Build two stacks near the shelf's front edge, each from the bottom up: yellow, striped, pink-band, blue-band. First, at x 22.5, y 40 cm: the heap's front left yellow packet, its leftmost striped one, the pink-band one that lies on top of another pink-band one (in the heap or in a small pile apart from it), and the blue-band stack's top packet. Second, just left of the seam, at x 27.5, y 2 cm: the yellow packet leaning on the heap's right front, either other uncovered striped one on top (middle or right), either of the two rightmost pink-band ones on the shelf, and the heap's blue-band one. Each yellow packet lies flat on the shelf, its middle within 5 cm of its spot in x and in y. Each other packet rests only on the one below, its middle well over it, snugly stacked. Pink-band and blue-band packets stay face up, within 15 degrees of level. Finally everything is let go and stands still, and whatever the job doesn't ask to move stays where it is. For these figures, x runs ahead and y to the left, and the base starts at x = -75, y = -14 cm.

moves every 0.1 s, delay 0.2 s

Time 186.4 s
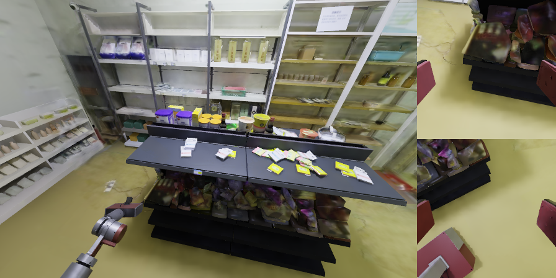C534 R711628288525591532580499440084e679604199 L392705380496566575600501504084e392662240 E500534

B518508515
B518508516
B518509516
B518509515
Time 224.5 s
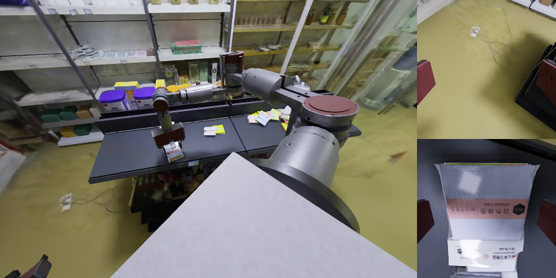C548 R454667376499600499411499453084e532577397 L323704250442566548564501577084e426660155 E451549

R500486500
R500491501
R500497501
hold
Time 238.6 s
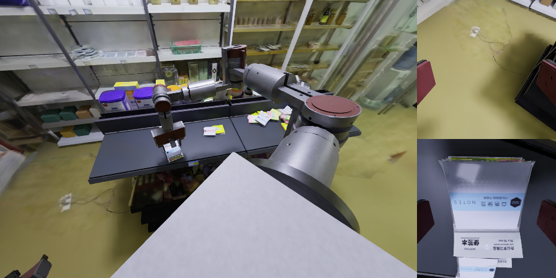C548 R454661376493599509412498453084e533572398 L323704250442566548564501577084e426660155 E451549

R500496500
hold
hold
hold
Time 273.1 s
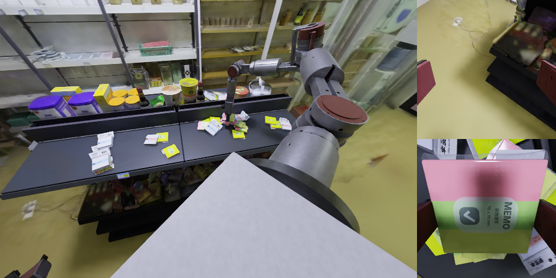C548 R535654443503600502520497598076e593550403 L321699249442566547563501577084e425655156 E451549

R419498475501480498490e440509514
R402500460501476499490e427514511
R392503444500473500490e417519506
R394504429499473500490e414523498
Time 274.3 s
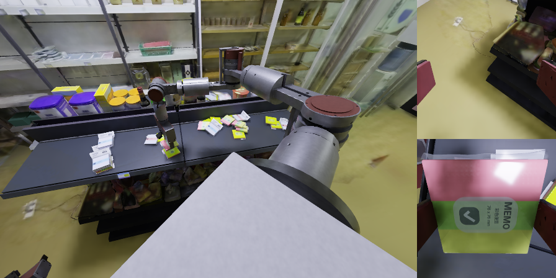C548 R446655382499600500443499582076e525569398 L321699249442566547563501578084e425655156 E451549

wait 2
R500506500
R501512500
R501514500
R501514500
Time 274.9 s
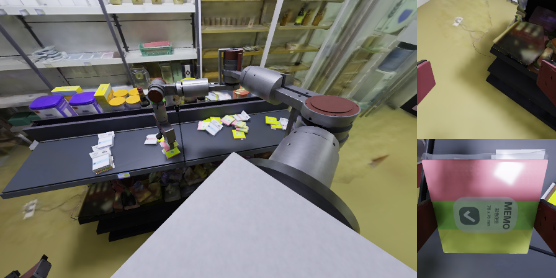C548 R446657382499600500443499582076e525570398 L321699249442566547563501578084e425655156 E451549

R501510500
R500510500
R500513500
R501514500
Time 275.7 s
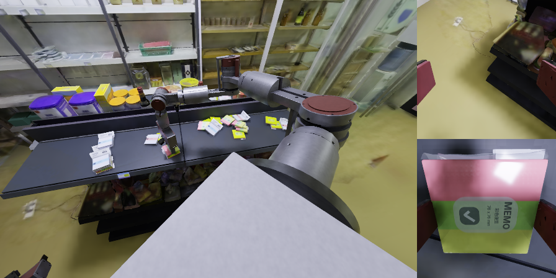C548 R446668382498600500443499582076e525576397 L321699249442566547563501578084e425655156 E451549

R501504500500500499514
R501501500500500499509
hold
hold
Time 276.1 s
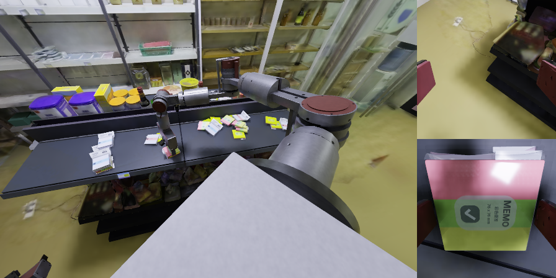C548 R446669383498600499443500582084e525577397 L321699249442566547563501578084e425655156 E451549

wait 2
R500494500
R500488500
R500486501
R500486500
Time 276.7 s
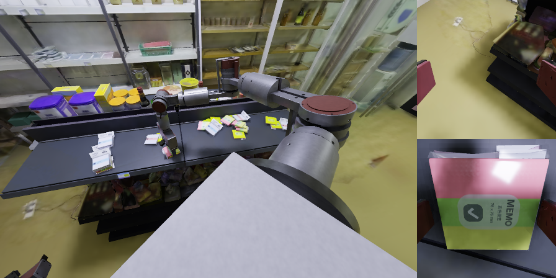C548 R447668382499600499443500582084e525576397 L321699249442566547563501578084e425655156 E451549

R500487500
R500487501
R500486501
R500486500
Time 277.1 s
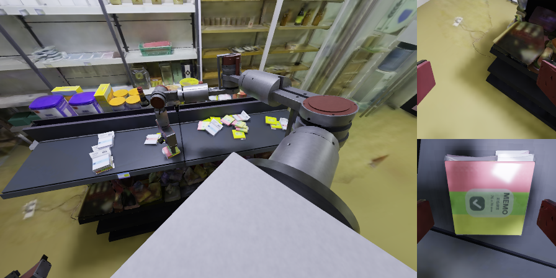C548 R447662382499600499443500582084e525573397 L321699249442566547563501578084e425655156 E451549

R500486500
R500487501
R500493500
R500498500
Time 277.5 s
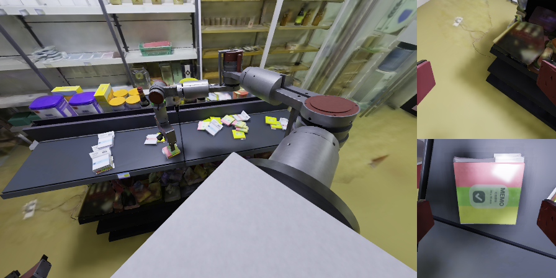C548 R447656382499600499443500582084e525570398 L321699249442566547563501578084e425655156 E451549

hold
hold
R504500505500501500500e505499502
R513501518500505500500e514497506
R525502536500511499500e525495510
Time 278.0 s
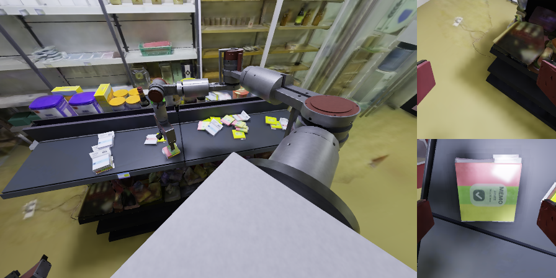C548 R447656383499600499443500582084e528569399 L321699249442566547563501578084e425655156 E451549

R539502552500517498500e536492513
R553501564500522498500e547490515
R568500573500526498500e558488514
R582499578500530498500e567486511
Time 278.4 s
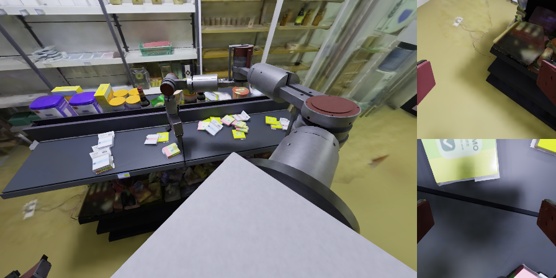C548 R463656403501600499464501593084e542566403 L321699249442566547563501578084e425655156 E451549

R596497578500533498500e574486506
R609495573499536499500e581485500
R621494566499538500500e585485492
R630493556500539500500e587486483
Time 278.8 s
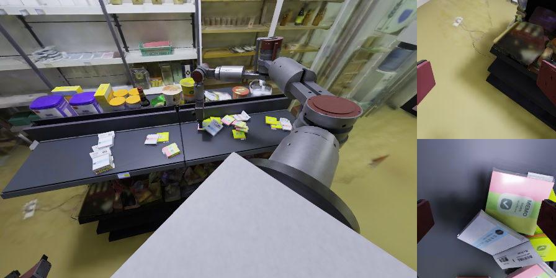C548 R502655435503600497512502599084e572560406 L321699249442566547563501578084e425655156 E451549

R633493541500540501500e585487475
R637493528500540502500e583489466
R636494514500539503500e578491459
R629496500500538503500e570493454
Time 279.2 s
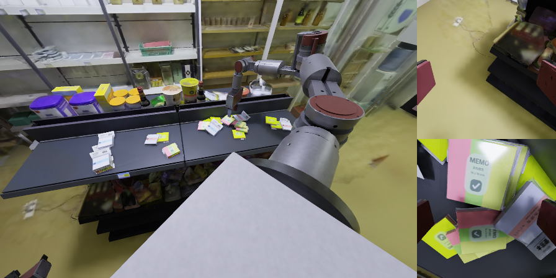C548 R558652453500600496566503575084e606555396 L321699249442566547563501577084e425655156 E451549

R620498489500536503500e561496452
R612499480500533504500e554496450
R597500474500529503500e545499452
R580501473501525503500e536501456
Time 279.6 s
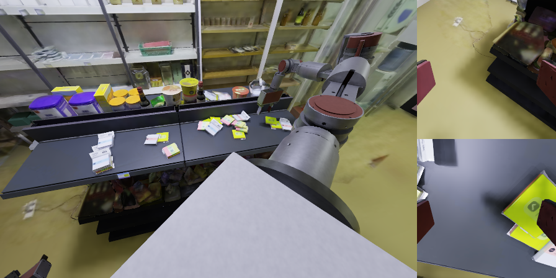C548 R610651450493600498595507531084e633552378 L321699249442566547563501577084e425655156 E451549

R563502474501520503500e527500463
R546502479500515502500e518500473
R526501487500508501500e509501485
R509500495e503500494
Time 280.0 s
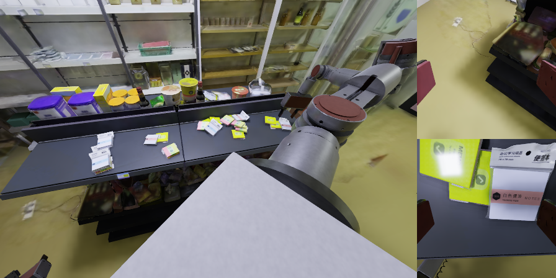C548 R638652439489599501599511500084e646552363 L321699249442566547563501577084e425655156 E451549

hold
hold
hold
hold
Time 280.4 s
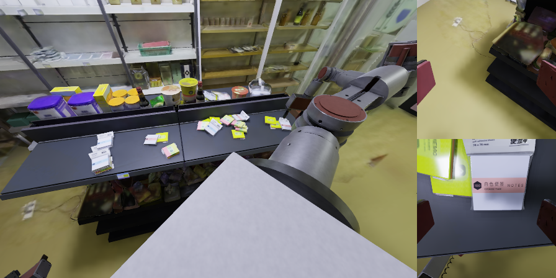C548 R640652438489599502599511498084e647552361 L321699249442566547563501577084e425655156 E451549

R498503500e498499503
R494511498498499502500e495498507
R491518496497499504500e492497513
R492524495497499504500e490495516
R496524498498499503500e487495519
R503522500e486494520
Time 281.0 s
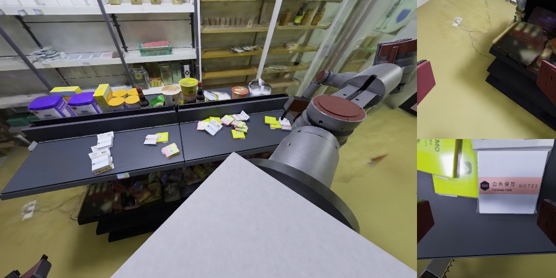C548 R636659437484599499599516499084e644551365 L321699249442566547563501577084e425655156 E451549

R509518504500501499500e485494520
R512513508501502498500e486495518
R513508508502501497500e489496514
R509504506e493497508
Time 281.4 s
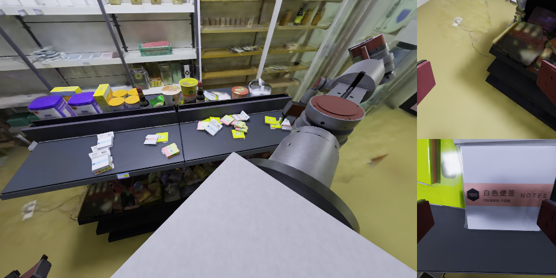C548 R640667438484599499599516498084e639548372 L321699249442566547563501577084e425655156 E451549

R504502502e497499504
hold
hold
hold
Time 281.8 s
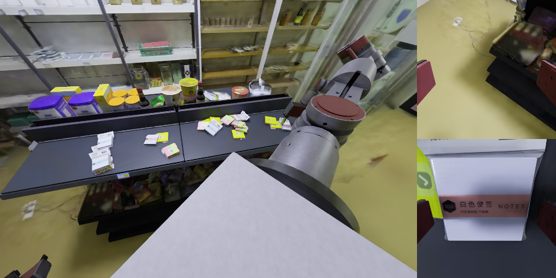C548 R643668440486599500599514498084e637548375 L321699249442566547563501577084e425655156 E451549

hold
R500501500
R500503500
R499503500
R500503500
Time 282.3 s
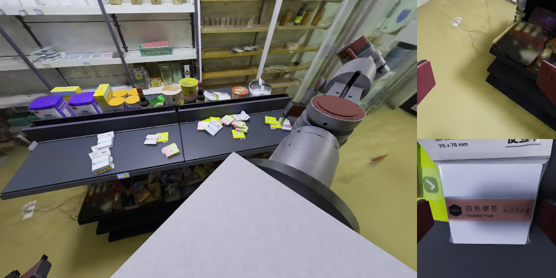C548 R642668441485599501599515498084e636547376 L321699249442566547563501577084e425655156 E451549

R500503500
R500502500e500500500
R500502500e501500499
R500502500
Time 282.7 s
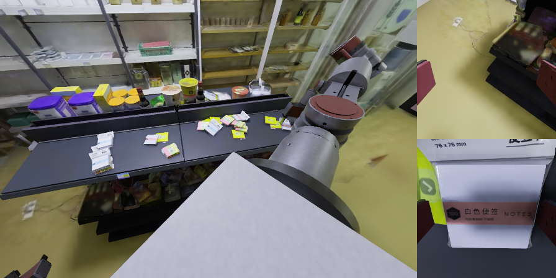C548 R642669441486599501599514498084e635547378 L321699249442566547563501577084e425655156 E451549

R500502500e501500499
R500503500500500499500e501500499
R500503499e501500499
R500502499
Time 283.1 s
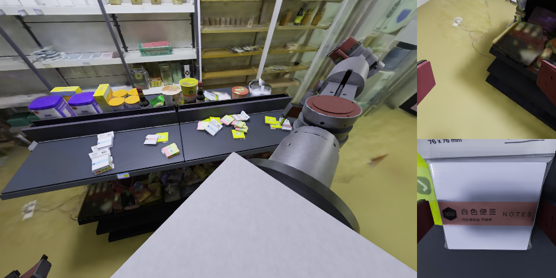C548 R642670440486599501599514498084e633547379 L321699249442566547563501577084e425655156 E451549

R500502500
R500503500
R500503500
R500501500500500499480
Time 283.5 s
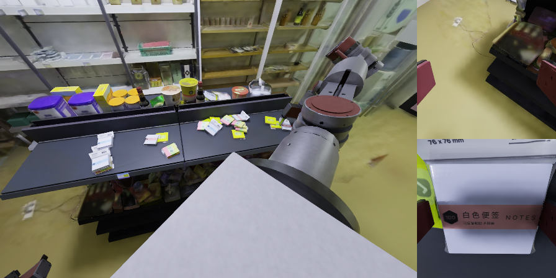C548 R641671441486599501599514498084e633547379 L321699249442566547563501577084e425655156 E451549

R500500500500500500480
R500500500501500500489
R500500500500500500489
R500500501500500500489
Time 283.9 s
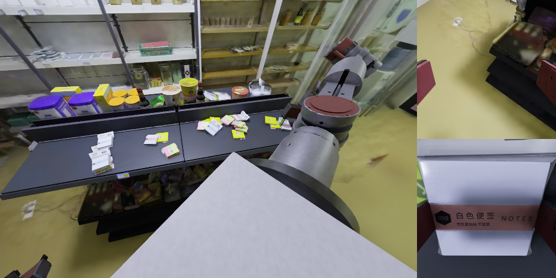C548 R642672440487599501599513498076e633547380 L321699249442566547563501578084e425655156 E451549

hold
hold
hold
hold
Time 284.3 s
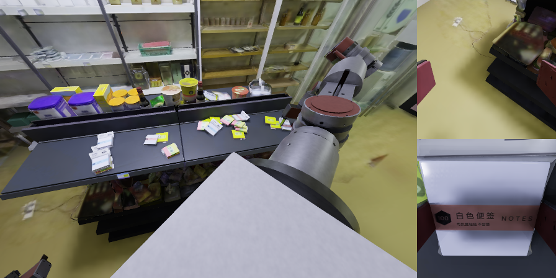C548 R642672440487599501599513498076e634547378 L321699249442566547563501577084e425655156 E451549

R500494500
R501488500
R501486500
R501490500
R501490500500500498490
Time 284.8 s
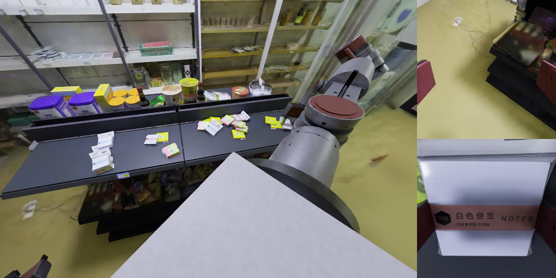C548 R642667440488599501599512498076e638548374 L321699249442566547563501577084e425655156 E451549

R501487500500500496490
R500485502500500496490
R501487500500500495490
R502487500500499494490
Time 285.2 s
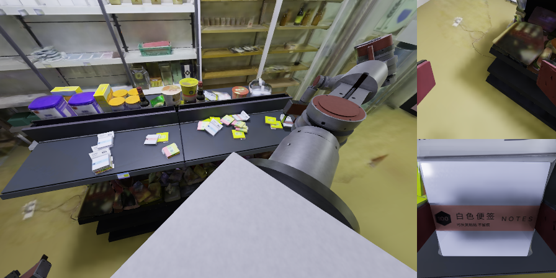C548 R642663440492600501600508498076e642550369 L321699249442566547563501577084e425655156 E451549

R503486499500499495490
R501486499500500495490
R501490500500501496490
R501496500
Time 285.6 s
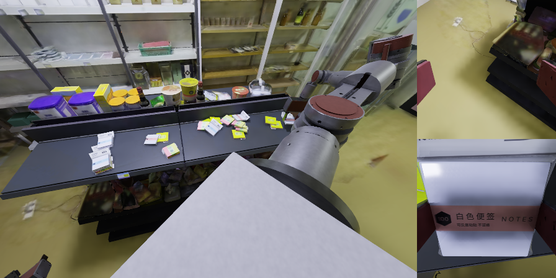C548 R642657440500600500600500498076e643550366 L321699249442566547563501577084e425655156 E451549

hold
hold
hold
R493500500499498500490e498500503
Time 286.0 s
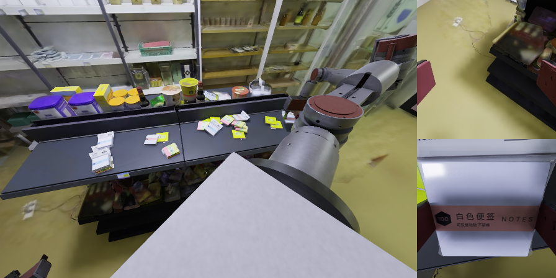C548 R642656440501600500600499498076e643550366 L321699249442566547563501577084e425655156 E451549

R473500500498493501490e495501507
R448501498497488502490e493501510
R426500493496483503490e489502515
R410497486495478503490e486502518
R403494479495474502490e483503521
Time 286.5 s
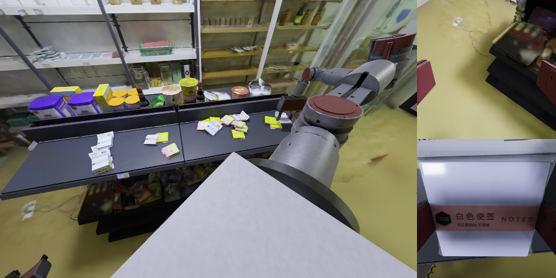C548 R622656439498600496599502515076e641550370 L321699249442566547563501577084e425655156 E451549

R402491471496472502490e481504522
R406489463498471501490e480504522
R414486458500470500490e479505522
R426485455501470499490e478505521
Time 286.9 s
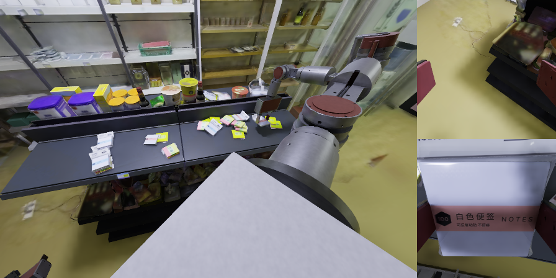C548 R581652426499599489585506553076e633551378 L321699249442566547563501577084e425655156 E451549

R439485457502473499490e479505519
R451486461503476500490e481505516
R463488467503480500490e484504513
R475491476503486500490e488504509
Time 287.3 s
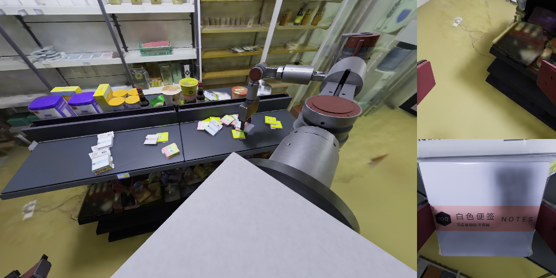C548 R554645408504600493557504582076e625553386 L321699249442566547563501577084e425655156 E451549

R486495487502492500490e494502505
R496499495e498501502
hold
hold
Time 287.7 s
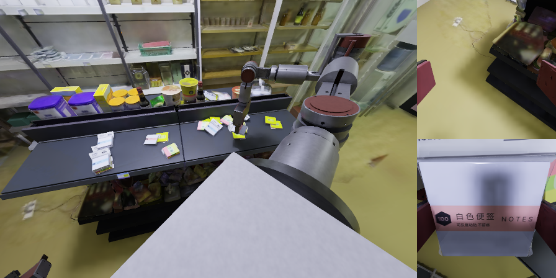C548 R547643401505600496545501590076e621554389 L321699249442566547563501577084e425655156 E451549

hold
hold
R496500502500499500490e497501502
R484503506500495501490e486504510
R467506509500490501490e472507518
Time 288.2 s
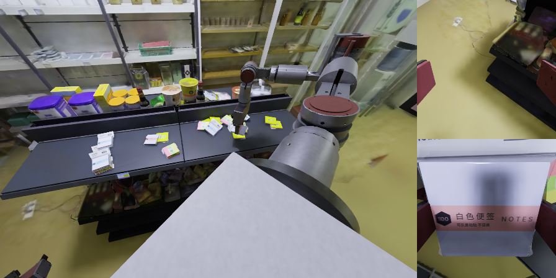C548 R547643402505600496544501590076e618555391 L321699249442566547563501577084e425655156 E451549

R452509510500485501490e457510526
R437511509500480502490e443512529
R425511506500478502490e432514528
R417512500500476502490e422515524
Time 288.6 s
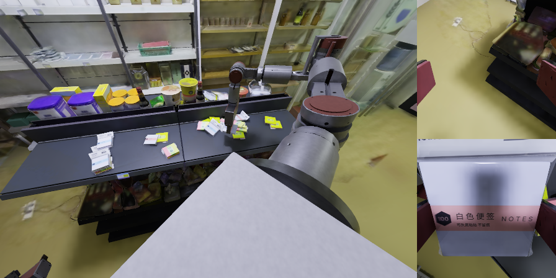C548 R527647406504600497524502597076e602559399 L321699249442566547563501577084e425655156 E451549

R410512491500474502490e415515518
R408511483500474502490e412513510
R407510473500474502490e410512501
R413509467501475501490e414511493
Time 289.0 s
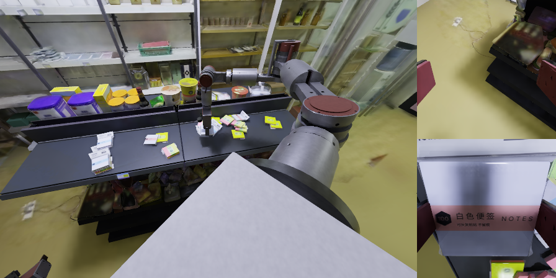C548 R490652404501600498486502599076e569565406 L321699249442566547563501578084e425655156 E451549

R422507464501477501490e423509487
R432505461500479501490e432506483
R445504464500483501490e446504482
R460502471501488501490e461503485
